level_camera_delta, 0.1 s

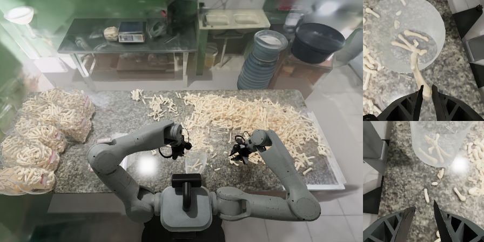R 290 1031 398, -42 91 -4, -10 0 100, 25. L 7 1015 410, 23 97 -7, -30 0 -95, 13. Camera 1285, 0 85 53, 100 0 0

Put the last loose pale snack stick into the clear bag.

R500500500500500500501 L543498505507521517497
